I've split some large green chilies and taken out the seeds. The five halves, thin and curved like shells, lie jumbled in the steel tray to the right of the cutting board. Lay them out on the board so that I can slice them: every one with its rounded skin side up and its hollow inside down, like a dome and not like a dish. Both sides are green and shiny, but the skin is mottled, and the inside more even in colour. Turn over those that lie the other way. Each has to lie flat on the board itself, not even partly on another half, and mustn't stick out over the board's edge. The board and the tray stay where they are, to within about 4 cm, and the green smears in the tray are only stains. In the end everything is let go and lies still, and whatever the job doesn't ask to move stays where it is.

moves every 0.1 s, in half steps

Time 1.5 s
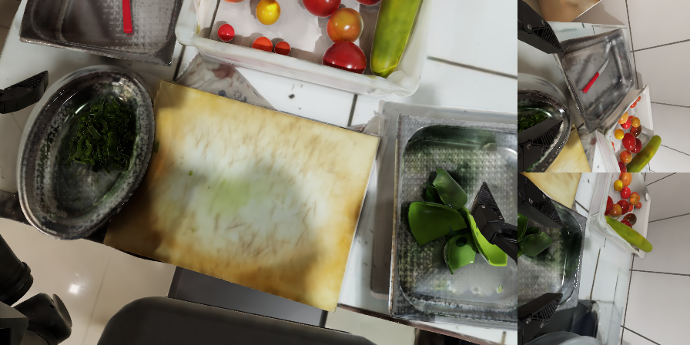C579 R600658285500556583600498501103e559649169 L414660336549558565580500440103e423655229

R499502496496492487500
R498504492492482473500
R497508488490478467492
R496510487490478467492
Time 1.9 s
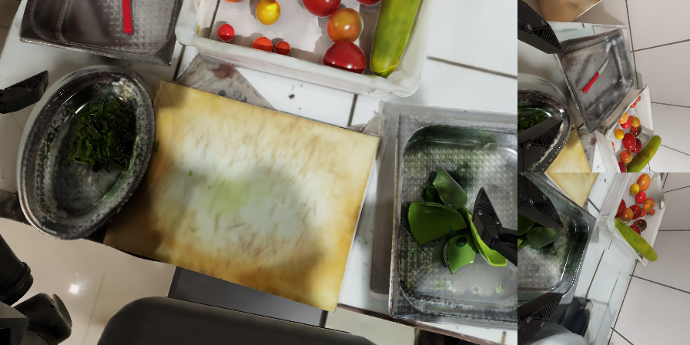C579 R600658284502559580597480513100e564645163 L414660336549558565580500440103e423655229

R496512487490478467489e550456450
R496512487488478468492e551452454
R495512485488478468491
R494508487491478469494
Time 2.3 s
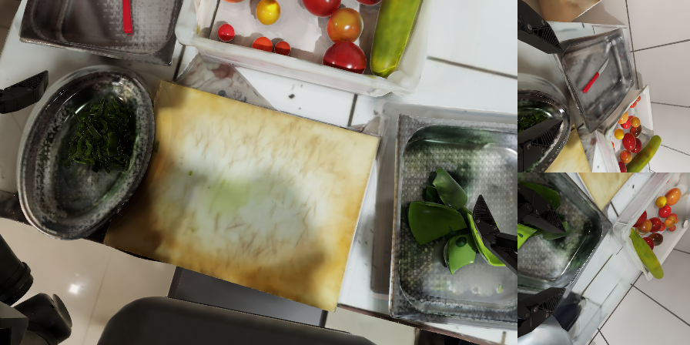C579 R600659281504564577586459529089e573637154 L414660336549558565580500440103e423655229

R494510487489480470492
R495510489488480468494
R493508490490478467492
R494510487491478469494
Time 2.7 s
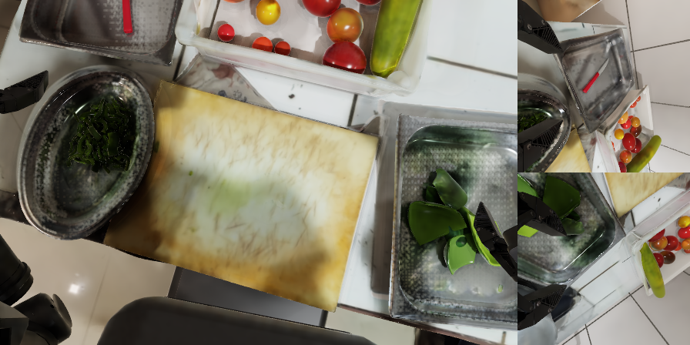C579 R599660280509567574569443543081e581628149 L414660336549558565580500440103e423655229

R494510487491478469492
R496508487490478467494
R496508487488478468492
R494508487488478468494
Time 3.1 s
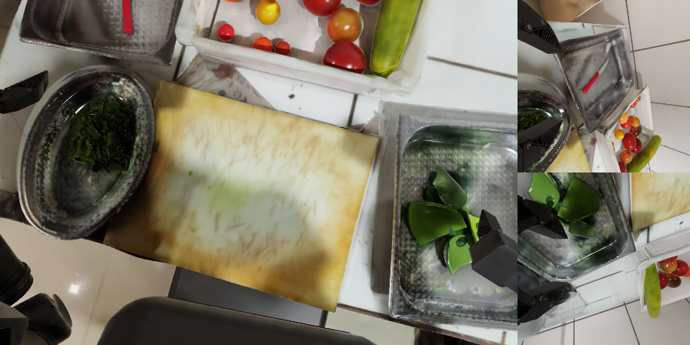C579 R599661277514569571547432557073e588619147 L414660336549558565580500440103e423655229

R495508489490478467492e521468494
R495510489491478469494e517472493
R494512487490480472492
R496510487489480470494
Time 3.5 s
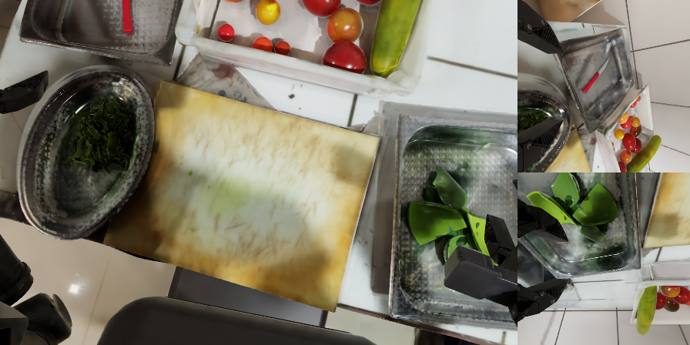C579 R599661276520569570521428566064e592613146 L414660336549558565580500440103e423655229

R494510487488478468492
R492512486488478468494
R492512486489478470492e512474499
R492512486489478470494e510478497
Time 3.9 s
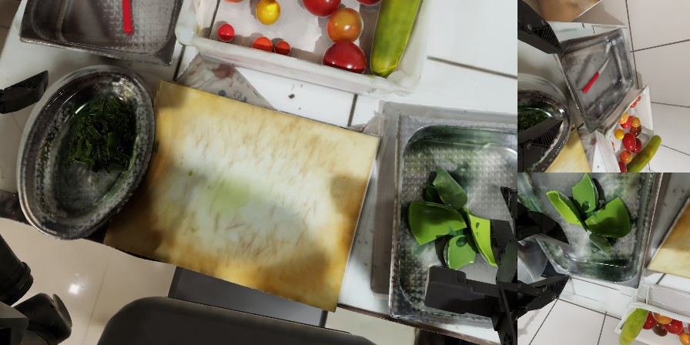C579 R599662274526568569492430571056e597606146 L414660336549558565580500440103e423655229

R499510488491480469492
R496512487489480470494
R495512485489480470492
R494512487489478470494
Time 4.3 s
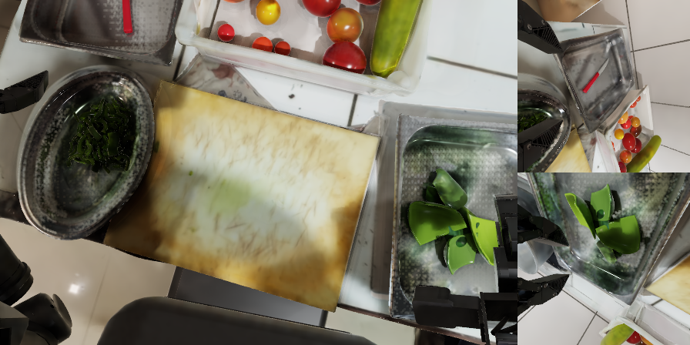C579 R598663272531565569466440572048e600601147 L414660336549558565580500440103e423655229

R496512487488476472494
R499510488486476473500
R500508487484474475500
R499508488483472478500
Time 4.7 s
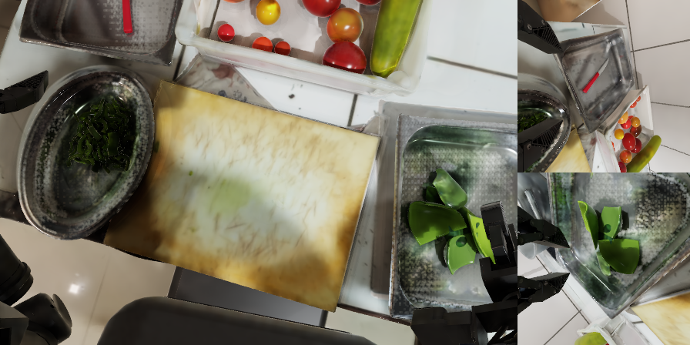C579 R597664270531566568443455569043e603595148 L414660336549558565580500440103e423655229

R501504489483472478500
R501504489481472478500
R502504491484472480500
R503504491484472480500
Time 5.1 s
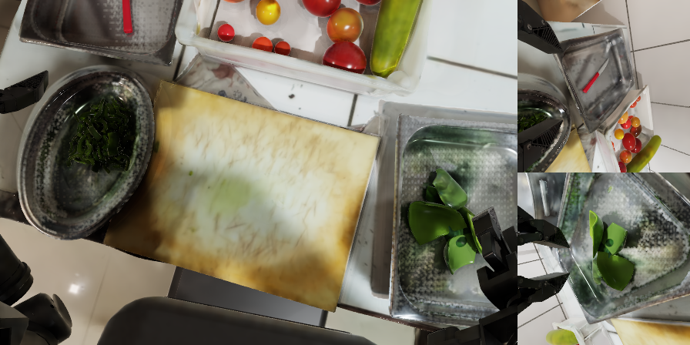C579 R597666267527571566424474559043e605589149 L414660336549558565580500440103e423655229

R503504491483472478500
R502502493483472478500
R502502493483472478500
R502502491483472478500
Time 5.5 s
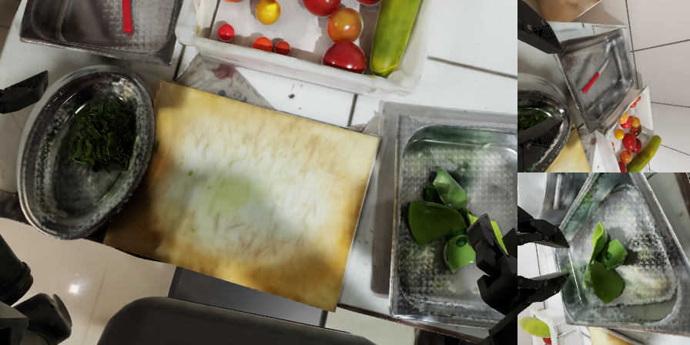C579 R596667265525575562410493544043e608586152 L414660336549558565580500440103e423655229

R502502491484472480500
R502502493484472480500
R500502494484470480500
R500502494484470480500
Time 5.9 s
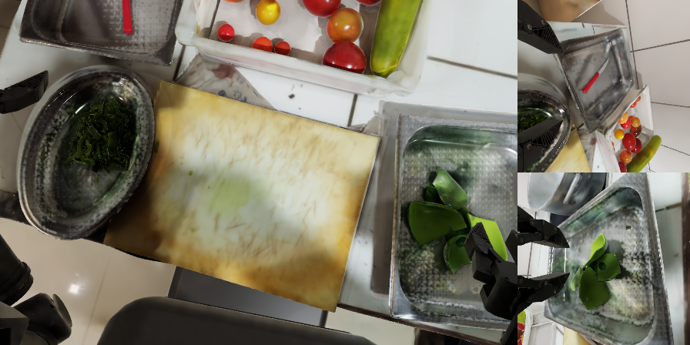C579 R596668263523579557403511523043e612584157 L414660336549558565580500440103e423655229

R500502494484472480500
R500502494485472477500
R498504494483470478500
R496504495484470480500
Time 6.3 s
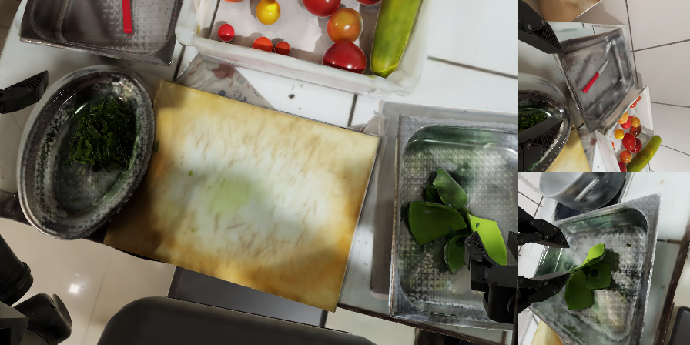C579 R596669261524582552404528500043e616583164 L414660336549558565580500440103e423655229

R499502496484472480500
R500502494484472480500
R498502494484470480500
R498502494485470479500
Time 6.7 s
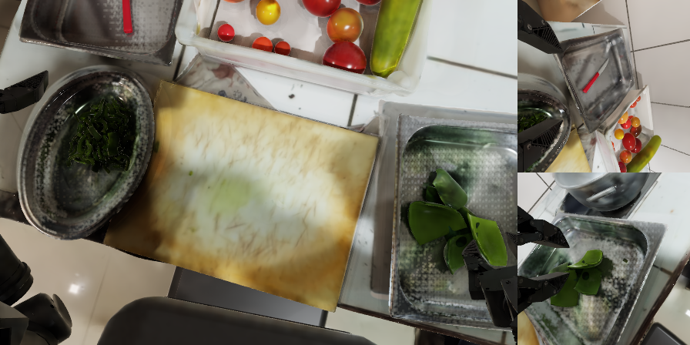C579 R596669259526584547412540477043e620583174 L414660336549558565580500440103e423655229

R496502495485470479500
R496504493484470480500
R494504493482472480500
R496504495484472480500
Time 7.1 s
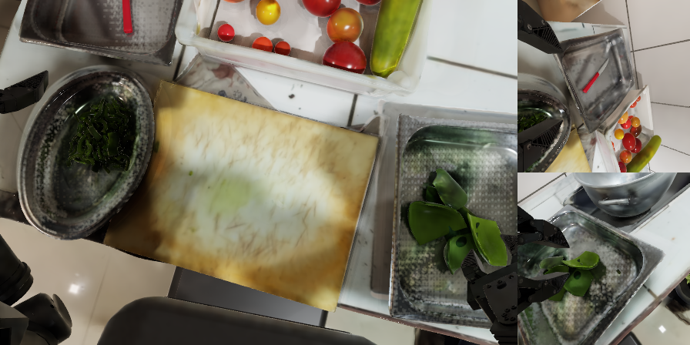C579 R596670257530586542426549454043e623583185 L414660336549558565580500440103e423655229

R497504497484470480500
R498504492484470480500
R496504495490482488500
R497504497497496497500
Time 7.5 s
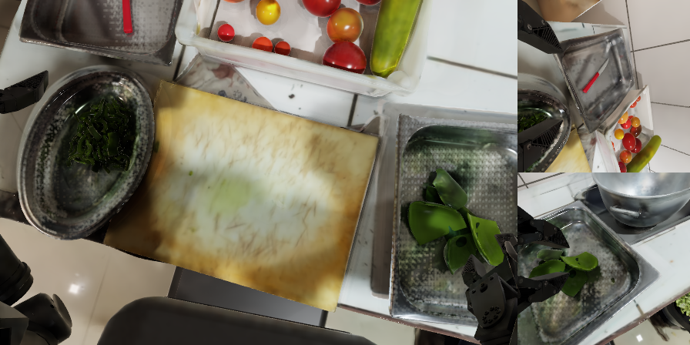C579 R596670256533586540440552439043e624584194 L414660336549558565580500440103e423655229

hold
hold
hold
hold
R495512497510504493500
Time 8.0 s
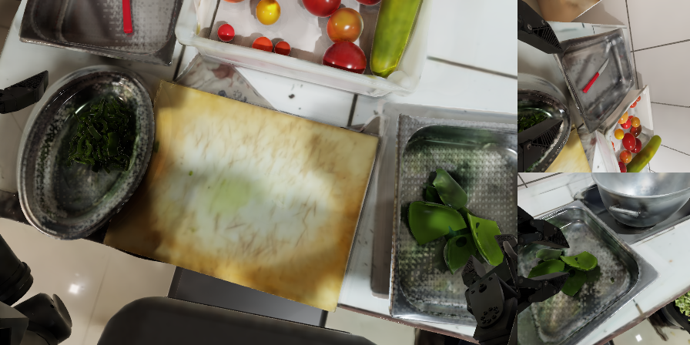C579 R596670257535584542440554441043e624584195 L414660336549558565580500440103e423655229

R492522494521510487500
R486536481517510489500
R491540484514508490500
R501540496507504496500
